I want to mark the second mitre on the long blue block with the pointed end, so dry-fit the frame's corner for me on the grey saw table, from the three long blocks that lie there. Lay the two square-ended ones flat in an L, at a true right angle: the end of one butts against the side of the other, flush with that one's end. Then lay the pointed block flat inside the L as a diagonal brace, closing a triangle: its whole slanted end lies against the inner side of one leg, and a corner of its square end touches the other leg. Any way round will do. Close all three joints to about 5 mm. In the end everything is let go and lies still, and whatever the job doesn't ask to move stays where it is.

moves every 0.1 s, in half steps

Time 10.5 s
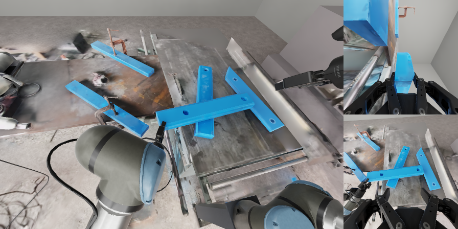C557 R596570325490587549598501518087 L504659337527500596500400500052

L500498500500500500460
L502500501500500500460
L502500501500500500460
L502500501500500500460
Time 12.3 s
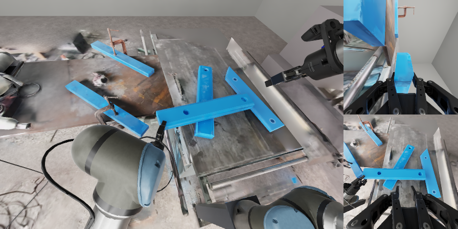C557 R596580341488590542594497535029 L504657337527502596502400502050

R504576631486460488464 L503476499499500506490
R503576628486458488480 L503472499500500509490
R502576630487458486493 L502470501498500508490
R503576628487458486500 L503470502498500508490
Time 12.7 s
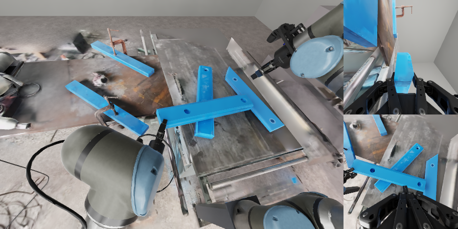C557 R597594364486594531581493558001 L505653337527505596507400503050

R502576630487458486500 L503468502498500508490
R503576628486458488500 L504468500500500509490
R502578630487458486500 L504466500500500509490
R503578628486460485500 L505466503498498508490
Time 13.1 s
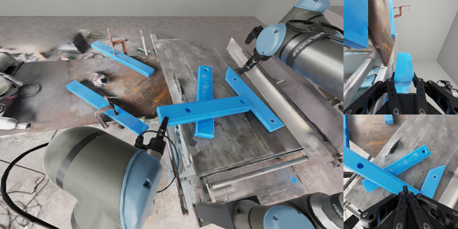C557 R597607388487597519562493578001 L506648337527508596513401504050

R504582626487460486500 L505466503497498510490
R505584625487460486500 L505468503498500508490
R506594616488462489500 L504470500500500509490
R504600610489466487500 L504472500498500508490
